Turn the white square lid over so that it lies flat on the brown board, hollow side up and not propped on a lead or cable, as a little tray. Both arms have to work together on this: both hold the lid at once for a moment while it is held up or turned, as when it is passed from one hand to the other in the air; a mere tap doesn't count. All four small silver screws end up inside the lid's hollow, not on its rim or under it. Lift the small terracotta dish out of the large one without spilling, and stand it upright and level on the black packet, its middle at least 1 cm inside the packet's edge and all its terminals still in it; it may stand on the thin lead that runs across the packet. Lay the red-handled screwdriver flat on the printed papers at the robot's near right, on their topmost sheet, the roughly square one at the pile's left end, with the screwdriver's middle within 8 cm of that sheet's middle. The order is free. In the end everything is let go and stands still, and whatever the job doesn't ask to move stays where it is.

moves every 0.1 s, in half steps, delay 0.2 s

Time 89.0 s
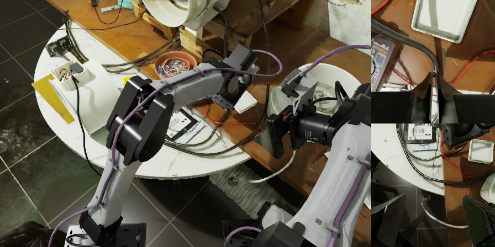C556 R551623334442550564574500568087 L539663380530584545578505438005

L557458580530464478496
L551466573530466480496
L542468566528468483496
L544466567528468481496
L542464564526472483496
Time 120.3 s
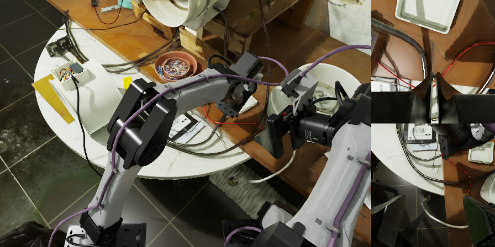C556 R551623334442550564574500568087 L541664374528585544579506439005

L560464584528466479495
L554468580528466479495
L544472571526468481495
L542472568524470481495
L539470562524474483495
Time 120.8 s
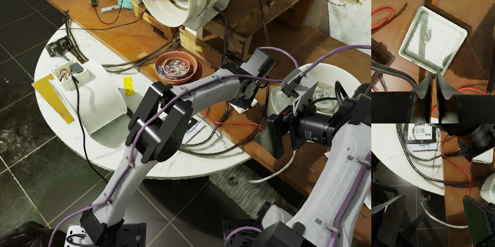C556 R551623334442550564574500568087 L551666386526578557589504454005

L530468551520480486495
L521472540519484488495
L516476532517488490495
L514478531517490490495
L513488529515492492495
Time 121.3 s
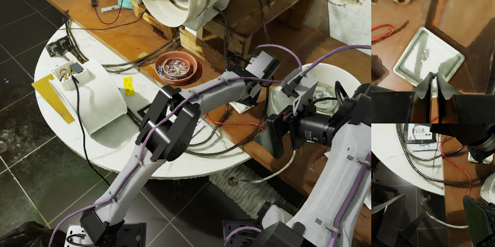C556 R551623334442550564574500568087 L555668391523574563593502463005

L511496525513492494495
L506506521512492497495
L504508518510494499495
L504504518510494499495
L504496518510494497495
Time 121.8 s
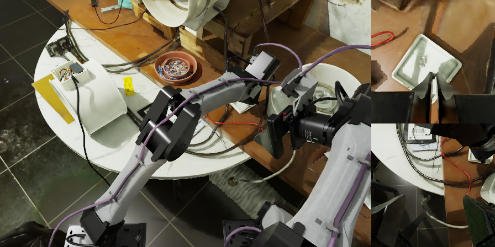C556 R551623334442550564574500568087 L557668393524572565594500465005

L504490520510494497495
L504490518510494497495
L504488518510494497495
L504488516510494497495
L503492512508496497495
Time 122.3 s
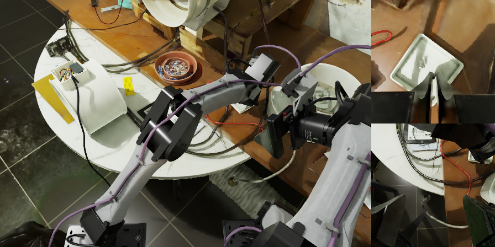C556 R551623334442550564574500568087 L557669393524572566594500465005

L503494508
hold
hold
L500504498
L500504496
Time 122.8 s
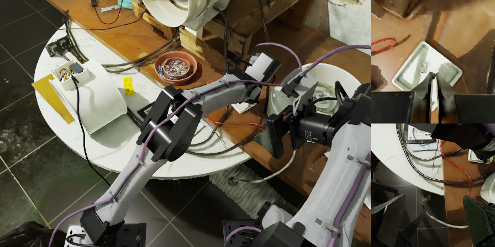C556 R551623334442550564574500568087 L557667395524568569595500468005

L500504496
L500504498
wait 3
L500500500498500500514
L500500500498500500511
L500498500498500500509
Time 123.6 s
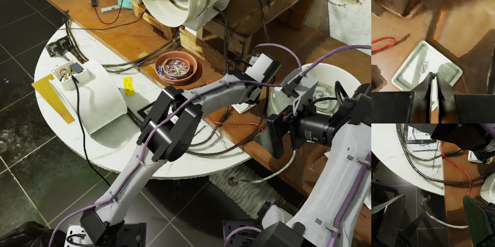C556 R551623334442550564574500568087 L557668395523568569595501467006

L500494500
L500490500
L500490500
L498456500500500500512
L496422498500500500512
